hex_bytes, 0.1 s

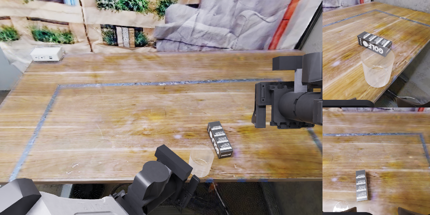R 265 416 341, -2 67 74, 100 0 3, 74. L 52 600 274, 64 41 65, 71 0 -70, 74. Camera 647, -1 73 68, 100 2 0

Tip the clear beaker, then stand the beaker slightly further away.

80080080080080080000A8088028AC800800800000
